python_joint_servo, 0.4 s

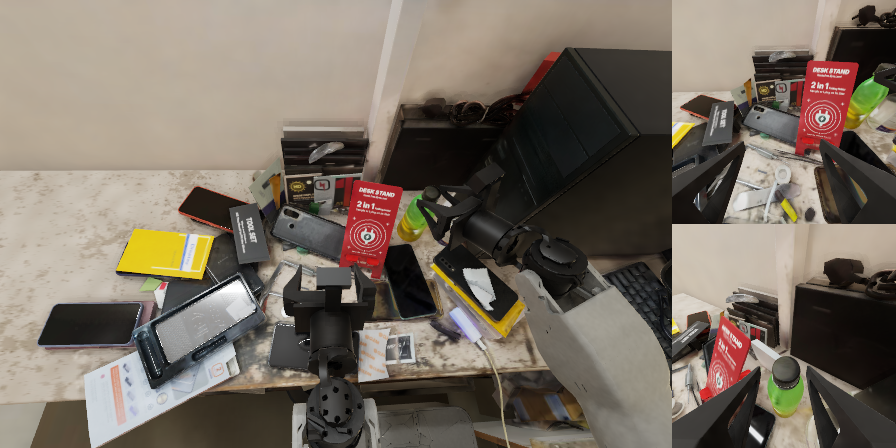R joints 3 -3 22 109 2 -36 9, 572 41 159, 81 48 -35, 50 -86 -1, 54. L joints -31 4 2 -126 3 27 1, 447 239 130, 93 -2 -36, -2 -100 -1, 89. Camera 289 261 586, 48 -8 -88, -5 -100 6
right.servo_j([0.052, -0.045, 0.387, 1.900, 0.030, -0.623, 0.158])
right.gripper.move(0.054)
left.servo_j([-0.535, 0.062, 0.037, -2.207, 0.056, 0.466, 0.020])
left.gripper.move(0.089)

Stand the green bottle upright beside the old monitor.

right.servo_j([0.028, -0.059, 0.406, 1.879, 0.007, -0.613, 0.131])
right.gripper.move(0.018)
